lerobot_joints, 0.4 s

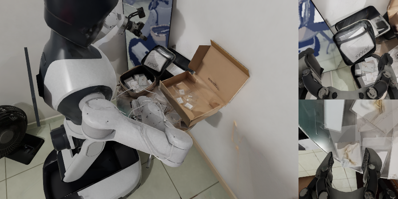R joints -9 -48 -27 -123 -30 11 61, 220 -93 25, 2 16 -99, 99 -16 -1, 64. L joints 81 -51 -111 -125 36 -3 -75, 456 348 320, 79 -21 -58, -26 -97 1, 120. Camera 13 -621 1032, 26 54 -80, 90 -44 0
{"right_j1.pos": -8.5, "right_j2.pos": -48.3, "right_j3.pos": -26.8, "right_j4.pos": -123.5, "right_j5.pos": -29.7, "right_j6.pos": 11.3, "right_j7.pos": 60.8, "right_grip.pos": 53, "left_j1.pos": 81.1, "left_j2.pos": -51.0, "left_j3.pos": -111.5, "left_j4.pos": -125.4, "left_j5.pos": 35.6, "left_j6.pos": -3.3, "left_j7.pos": -74.7, "left_grip.pos": 100}

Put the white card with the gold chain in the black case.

{"right_j1.pos": -8.3, "right_j2.pos": -49.2, "right_j3.pos": -26.7, "right_j4.pos": -122.3, "right_j5.pos": -32.5, "right_j6.pos": 3.4, "right_j7.pos": 61.0, "right_grip.pos": 54, "left_j1.pos": 81.1, "left_j2.pos": -51.0, "left_j3.pos": -111.5, "left_j4.pos": -125.4, "left_j5.pos": 35.6, "left_j6.pos": -3.3, "left_j7.pos": -74.7, "left_grip.pos": 100}
